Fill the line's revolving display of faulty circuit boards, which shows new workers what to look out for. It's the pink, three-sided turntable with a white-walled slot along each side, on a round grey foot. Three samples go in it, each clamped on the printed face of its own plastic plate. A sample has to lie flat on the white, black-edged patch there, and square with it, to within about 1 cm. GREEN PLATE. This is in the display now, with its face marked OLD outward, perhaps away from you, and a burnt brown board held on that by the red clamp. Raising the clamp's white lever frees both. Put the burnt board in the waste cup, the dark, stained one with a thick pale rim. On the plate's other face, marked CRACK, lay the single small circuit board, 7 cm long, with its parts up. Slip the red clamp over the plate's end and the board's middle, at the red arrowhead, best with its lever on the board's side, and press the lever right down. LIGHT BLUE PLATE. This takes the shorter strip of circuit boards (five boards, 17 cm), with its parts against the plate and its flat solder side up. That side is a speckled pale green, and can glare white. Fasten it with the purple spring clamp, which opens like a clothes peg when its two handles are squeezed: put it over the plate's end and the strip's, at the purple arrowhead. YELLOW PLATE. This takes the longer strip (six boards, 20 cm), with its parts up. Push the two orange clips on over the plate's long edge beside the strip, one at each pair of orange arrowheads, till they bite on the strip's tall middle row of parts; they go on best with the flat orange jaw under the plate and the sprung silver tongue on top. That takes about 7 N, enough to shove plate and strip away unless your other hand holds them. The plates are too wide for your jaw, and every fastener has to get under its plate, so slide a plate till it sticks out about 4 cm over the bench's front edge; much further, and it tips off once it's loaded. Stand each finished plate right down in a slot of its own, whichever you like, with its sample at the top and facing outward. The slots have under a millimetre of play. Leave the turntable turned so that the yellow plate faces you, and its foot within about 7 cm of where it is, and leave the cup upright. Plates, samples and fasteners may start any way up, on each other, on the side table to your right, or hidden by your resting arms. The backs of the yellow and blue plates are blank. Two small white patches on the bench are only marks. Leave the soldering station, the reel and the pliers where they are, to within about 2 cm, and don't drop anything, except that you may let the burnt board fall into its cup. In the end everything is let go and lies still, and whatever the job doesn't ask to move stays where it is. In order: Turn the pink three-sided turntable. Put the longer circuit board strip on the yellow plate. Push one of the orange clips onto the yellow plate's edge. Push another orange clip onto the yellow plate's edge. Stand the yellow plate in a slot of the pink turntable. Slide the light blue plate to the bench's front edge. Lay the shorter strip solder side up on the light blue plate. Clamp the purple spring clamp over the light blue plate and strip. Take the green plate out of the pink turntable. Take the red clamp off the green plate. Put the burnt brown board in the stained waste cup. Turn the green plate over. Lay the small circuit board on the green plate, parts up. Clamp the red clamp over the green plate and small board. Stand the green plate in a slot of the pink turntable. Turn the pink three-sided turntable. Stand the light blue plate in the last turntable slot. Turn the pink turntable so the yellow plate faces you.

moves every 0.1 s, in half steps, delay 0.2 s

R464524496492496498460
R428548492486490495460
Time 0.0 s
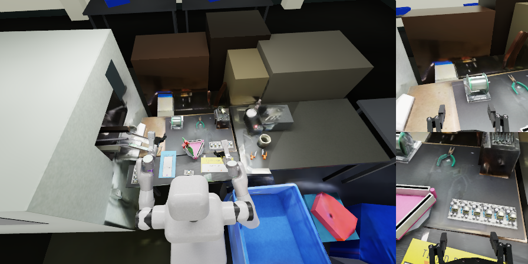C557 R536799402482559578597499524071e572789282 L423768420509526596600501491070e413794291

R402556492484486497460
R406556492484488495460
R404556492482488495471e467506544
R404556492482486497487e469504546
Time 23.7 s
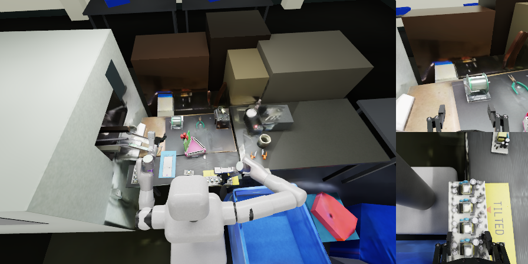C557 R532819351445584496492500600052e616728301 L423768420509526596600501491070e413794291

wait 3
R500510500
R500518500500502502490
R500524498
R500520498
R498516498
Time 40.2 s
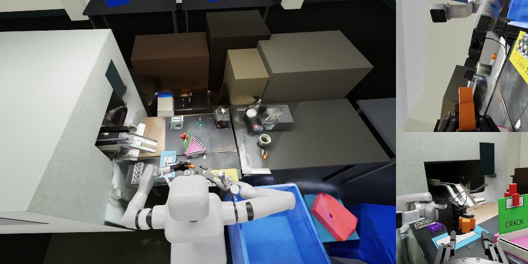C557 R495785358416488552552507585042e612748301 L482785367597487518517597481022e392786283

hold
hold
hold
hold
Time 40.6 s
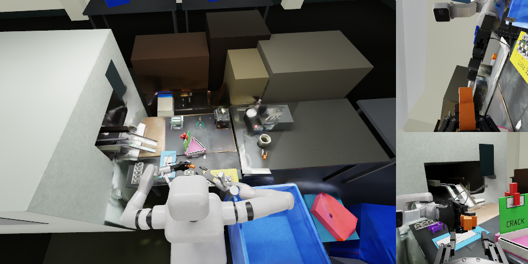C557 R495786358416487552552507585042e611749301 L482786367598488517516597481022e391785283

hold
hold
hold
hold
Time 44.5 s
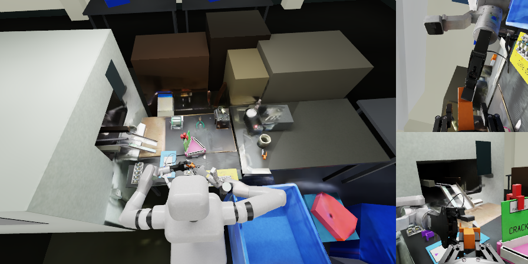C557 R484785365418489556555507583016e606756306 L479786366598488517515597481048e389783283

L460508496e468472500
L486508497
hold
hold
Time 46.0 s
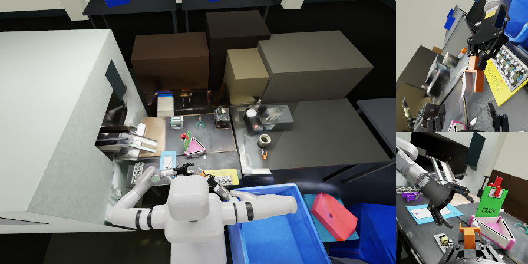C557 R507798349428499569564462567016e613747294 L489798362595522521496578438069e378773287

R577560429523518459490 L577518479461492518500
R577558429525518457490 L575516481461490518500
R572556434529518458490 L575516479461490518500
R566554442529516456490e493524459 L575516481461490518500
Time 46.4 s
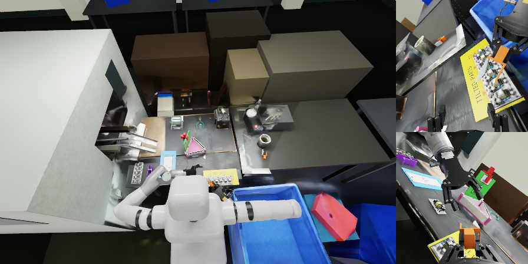C557 R523809336438503579557433548016e614746288 L503804359588543519492554416069e386778294

R559550452529516456490e491526455 L577516481461488518500
R561548458527516456490 L579518483461486520500
R552546465527514456490 L579520481461484522500
R550540475527514458490 L581520481461484522500
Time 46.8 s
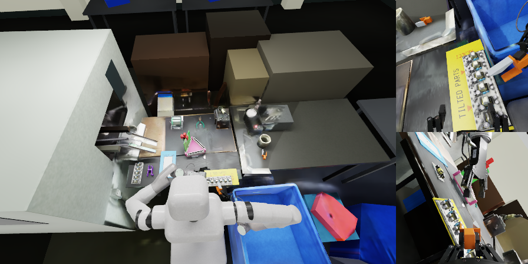C557 R536818327449503586535410524016e612750280 L516810356578561513496526403069e400784304

R541536479520514465490 L571516482467486518500
R533530480514512471490 L559510486473488514500
R529522488514510473490 L535504490486494507500
R529520492516508473490 L516496495
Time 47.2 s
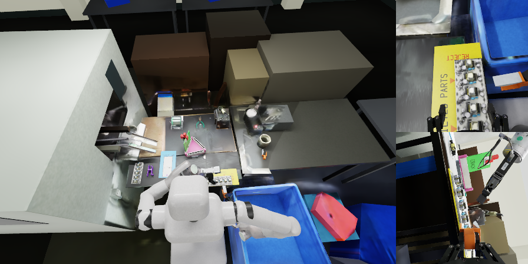C557 R544825324457501590511401506016e609754268 L529815353567574505506501400069e416786313

R518512495509504485490
R508506497
hold
hold
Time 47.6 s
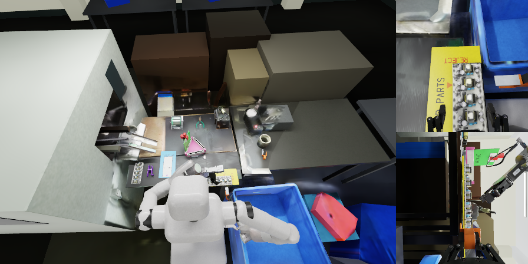C557 R547828322460500592499400500016e607756263 L530815352567574504506500400069e420786314

R500496502
R500496502
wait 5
L506516498
L510530495
L511536491
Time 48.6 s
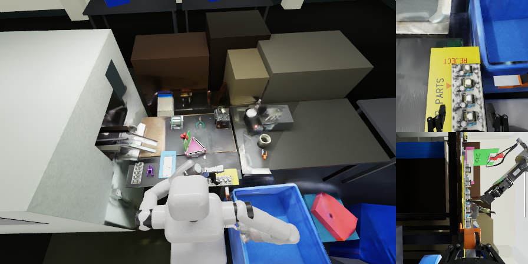C557 R547828323460500592500400500016e607755263 L531815352567574504506500400069e421787314

L508528493
L504522496
L500520498
L500520498
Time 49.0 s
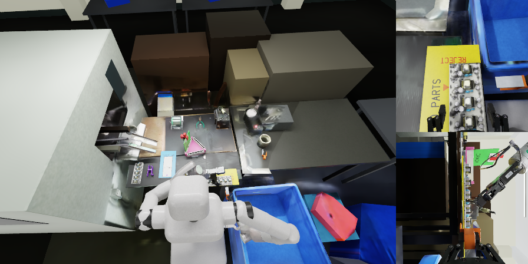C557 R547828323460500592500400500016e607755263 L533820351567574504506500400069e422788312

L498520498
L498518498
L498516498
L498510500500498502460
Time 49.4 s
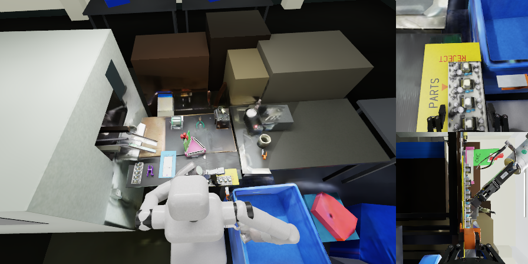C557 R547828323460500592500400500016e607755263 L533823351567574503506500400069e422789311

L498506500500498502460
L500502500500500500460
L500502500500500500460
L500502500500500500460
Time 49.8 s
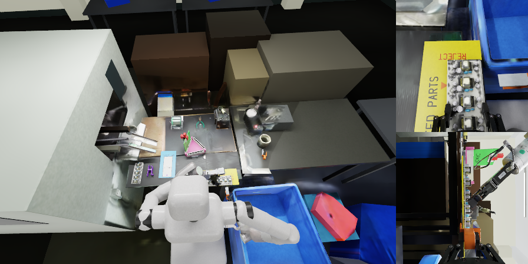C557 R547828323460500592500400500016e607755263 L533824351567574504506499400052e422789310

L500502498500500500460
R497498520
R496494540500502500490
R497492550
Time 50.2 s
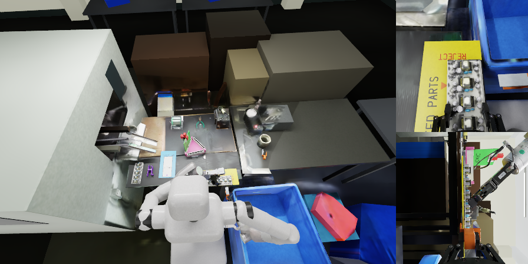C557 R547828323460500592499400500016e607755263 L533824351567574504506500400052e422789310

R497496548e497502492 L498502498
R499498540e495502486
R500498528
R499498520
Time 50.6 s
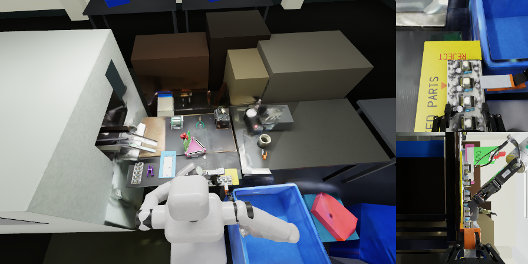C557 R547827333460500592499400500016e607756264 L533824351567574504506500400052e422789310

R497496522
R499496522
R499496522e493504486
R499496522e491504481
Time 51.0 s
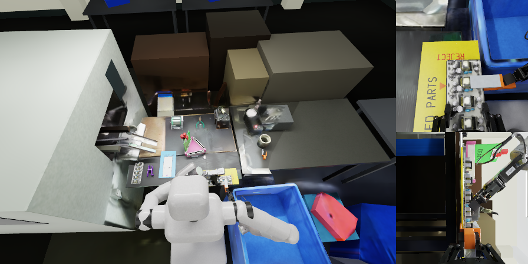C557 R546827336460501592499400500016e607756263 L533824351567574504506500400052e422789310

R501496518
R501496516
R499496516
R499494520
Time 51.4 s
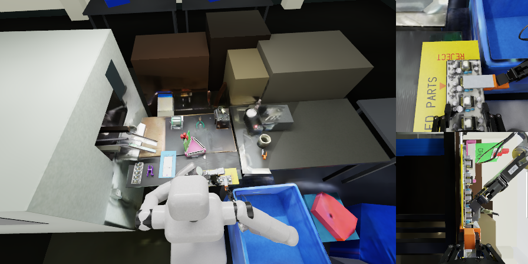C557 R546827338460501592499400500016e606756262 L533824351567574504506500400052e422789310

R499494518
R501496514e493504490
R501496510e493504488
R502496506
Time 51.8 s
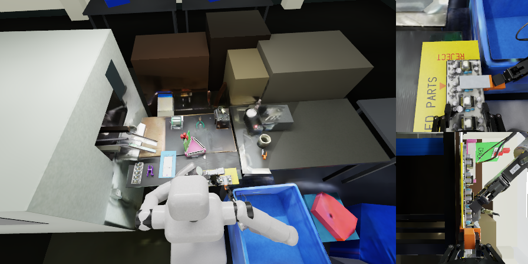C557 R546827340460501592499400501016e606757262 L533824351567574504507500400052e422789310

R502496506
R502496506
R502496506
R502496504
R502496504
R502496504502502500521
R502496504500502500521
R500496504500500502518
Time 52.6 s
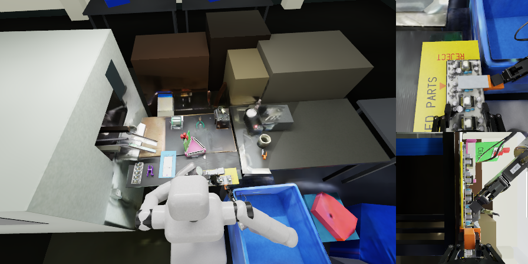C557 R546827341460500592499400500018e605757260 L533824351567574504507500400052e422789310

hold
R500504498
hold
hold
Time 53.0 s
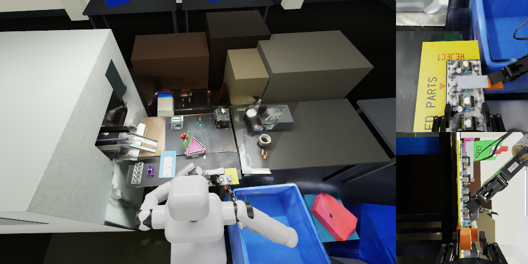C557 R546826341461500592500400500035e605757260 L533824351567574504507500400052e422789310

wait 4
R510500461
R523500423
R559484448481510511507
R593464492464518524507
R595444524462522530505e556380540
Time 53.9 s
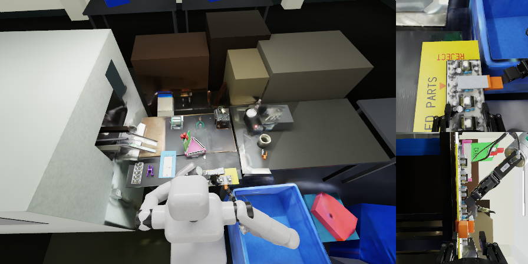C557 R552826333464503593504400504037e608750261 L533824351567574504507500400052e422789310

R584446527462526528500e546382561
R566456530466530528500
R548466531470528526500
R539474543474528524500
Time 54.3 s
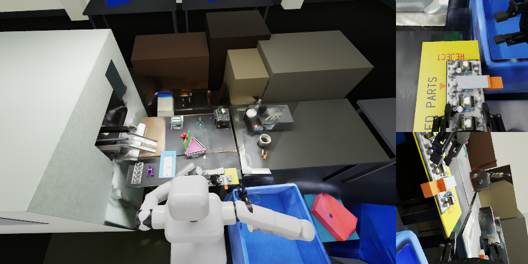C557 R572815340482520596528407525041e616731273 L533824351567574504507500400052e422789310

R531480548476528525500
R528484560478530529500
R539474581486536529500
R542476593492538532500e486444537
